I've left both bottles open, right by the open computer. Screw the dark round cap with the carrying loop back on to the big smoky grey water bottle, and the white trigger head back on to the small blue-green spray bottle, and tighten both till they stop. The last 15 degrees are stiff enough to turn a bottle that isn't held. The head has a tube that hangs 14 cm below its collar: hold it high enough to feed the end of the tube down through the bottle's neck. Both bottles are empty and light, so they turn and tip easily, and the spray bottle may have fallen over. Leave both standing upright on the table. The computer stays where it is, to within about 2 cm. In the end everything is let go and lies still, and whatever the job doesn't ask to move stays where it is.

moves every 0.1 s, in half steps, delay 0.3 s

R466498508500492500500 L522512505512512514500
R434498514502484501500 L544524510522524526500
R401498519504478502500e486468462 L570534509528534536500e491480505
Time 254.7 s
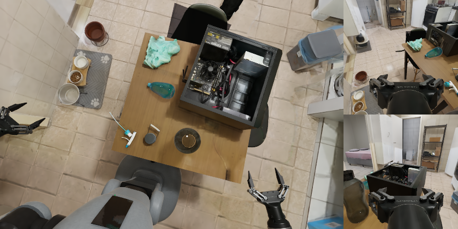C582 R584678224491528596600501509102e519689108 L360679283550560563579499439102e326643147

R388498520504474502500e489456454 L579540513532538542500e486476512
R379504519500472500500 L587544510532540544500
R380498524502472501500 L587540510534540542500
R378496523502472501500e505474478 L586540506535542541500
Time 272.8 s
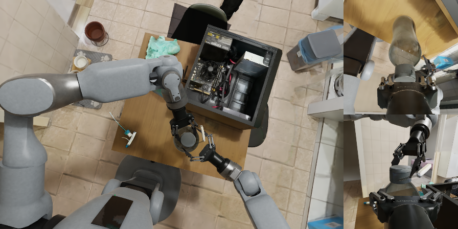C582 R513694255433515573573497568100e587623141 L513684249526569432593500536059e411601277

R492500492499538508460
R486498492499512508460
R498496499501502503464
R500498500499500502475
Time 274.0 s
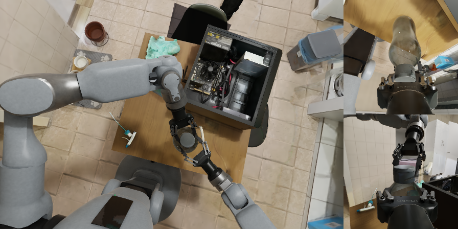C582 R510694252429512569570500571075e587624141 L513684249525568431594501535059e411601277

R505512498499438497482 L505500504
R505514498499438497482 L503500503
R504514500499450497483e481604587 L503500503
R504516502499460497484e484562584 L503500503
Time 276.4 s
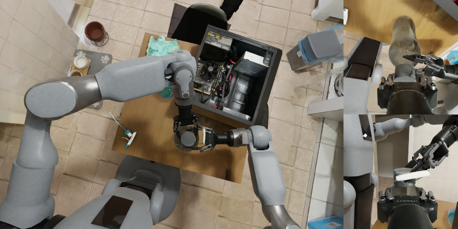C582 R509692251401512500500498600067e585657166 L513684250512569428599500516059e422606276

R501518492 L498500495
R501518492 L498500495
R501520492 L498500495
R501512492498500495526 L500498496500502500515
R501506492498500495526 L500496496500502500515
R524502495499504497520 L497482512499494502512
R545488501500510500506 L493470532501488503500
R577488502500518500500 L490454561503476497500
R598484499503522499500 L489444578505466493500
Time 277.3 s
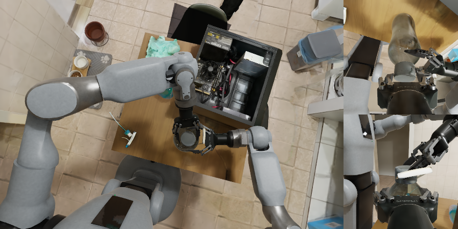C582 R510693250401514500500500600092e586654164 L513682248511568427599500516073e420604276

R569482453498526490495 L484484591508452482500
R531474411494526484495 L484526591510442472500
R493468376492522484491 L464560587507442473508
R474468370494520484493 L466562581509444473508
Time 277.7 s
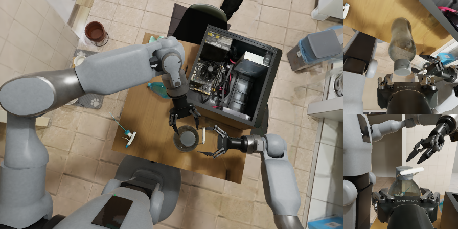C582 R526690248403516516516500599092e587640155 L514673262536567435591490540073e406601277

R443498381488518488489 L455572581506450485509
R420526402481518494492 L446582584503458497505
R401552437479512504490 L439586589502466510505
R398570470482508508494e516514528 L432586591499470517500
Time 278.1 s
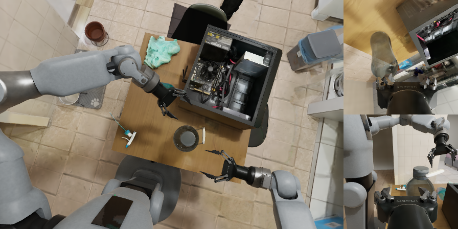C582 R523688224409530530532503595081e584615135 L509684282570560462563472572082e380603277

R395580497482506512493e532562548 L430586596499474523500
R398582510481504514495 L424588599497478529500
R402582522484504513494 L424586599496482531505
R404582527486504512500 L423586596495484533505
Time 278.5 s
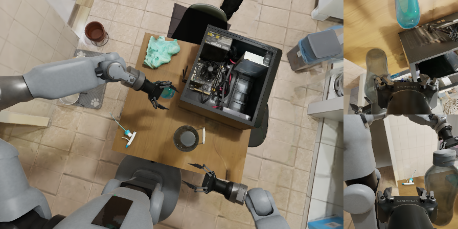C582 R504703217411532532539518590071e584613135 L497702298570567476550478584086e374608277

R404578534489508506493 L423586598497482533505e548514514
R401574539488510502495 L423582596498484532500e553520513
R396558548492512492492 L435564579498488525500
R394550558495516485494 L446550568499488519500
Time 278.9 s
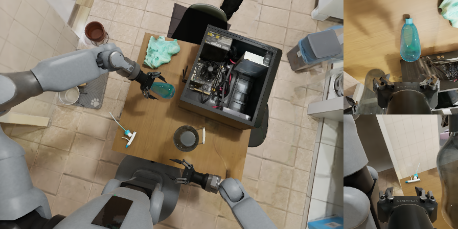C582 R485722222410531532541530586064e587635145 L483719314556580479544493590091e380612279

R390522567502520475490e470602524 L467526543500492511500
R389506573506522466493e455618529 L481508525502496505500
R392478578510524465491 L490500513
R397472576511522463494 L489502511
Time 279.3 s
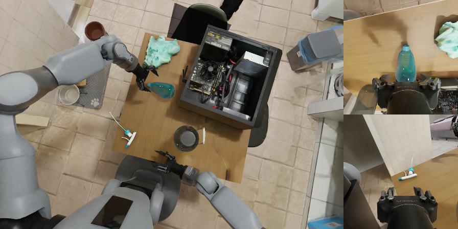C582 R466737234421546540556526579054e583657154 L475729324547586480539500592092e387615281

R418470557510516472494 L488502512
R435472542508510482500 L488500512
R467486521503506493500 L492500510
R482490506e491508516 L494500504
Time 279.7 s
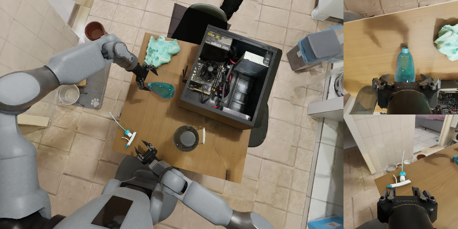C582 R448735249445563555572503569045e571680163 L475729325546586480539500592092e388616281

Re507494509 L495502502
R504498502
R506498502 Le506492500
R506498502 Le506492500
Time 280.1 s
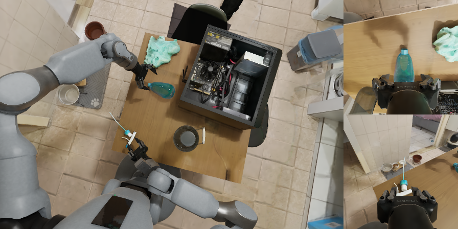C582 R443734251448564556574500568043e564688169 L474729326546587481538500592092e388615281

hold
L504498500
hold
hold
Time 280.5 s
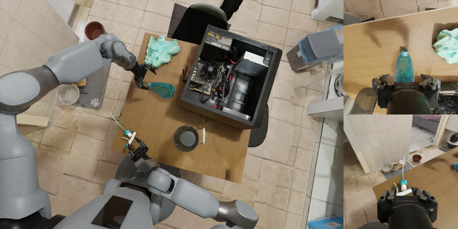C582 R444734251448564557574500567043e564688169 L473729326545587481538500592092e388615281

hold
hold
hold
R488520514500498500500 L522528490
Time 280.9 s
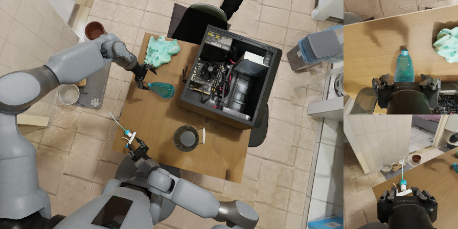C582 R444734251448564557574500567043e564688169 L473729326545587481538500592092e389615281

R475540529500496500500 L543556481
R471546533 L543568470499502502500
R474544530e483506556 L533560479
R474540526e486502559 L525550491
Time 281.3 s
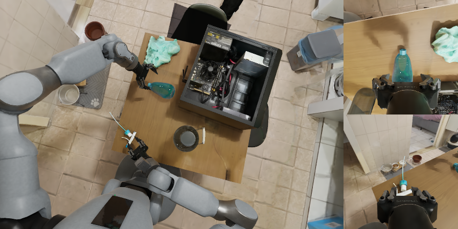C582 R441737254447564556573500568043e563689172 L478735324546587481538500592092e392617281

R478540528 L524550490e539532501
R477536523 L513530495e528516501
R479534519 L500510500
R488520512501498498467e492498529 L496500505500500500460
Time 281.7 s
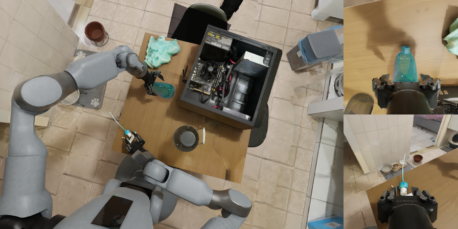C582 R437745260447564556573500568043e559691181 L484746321546587481539500592092e398624282

R494508504499498497467e501494524 L497500501500500500460
R498500504500500500477 L497502501499500502465
R496500500500500500480 L498502499499500502473
R498502499500500500480 L500500500500500500473
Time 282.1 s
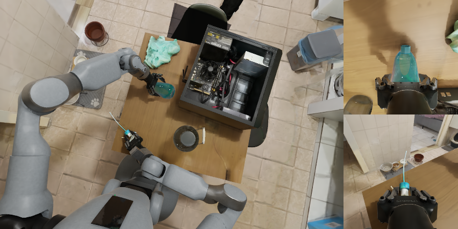C582 R434749262448564556573499569031e557692185 L485747321545587481539500592074e401625282

R498502499500500500480 L499500497498500499473
hold
hold
hold
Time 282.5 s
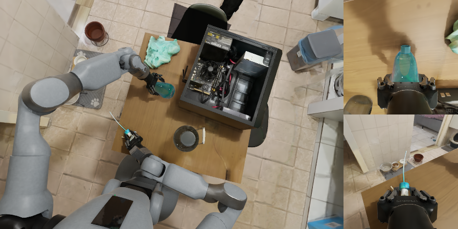C582 R434750262448564556573499569031e557692185 L485747321545587481539500592074e400625282

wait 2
R500462500 L498466499
R500426500 L498428499498498499490
R498398510509488495490 L488418502483476495490
R502396516515478489490e533446568 L477430497468456493490
R504396528525464482490e551388623 L460462492459446494490
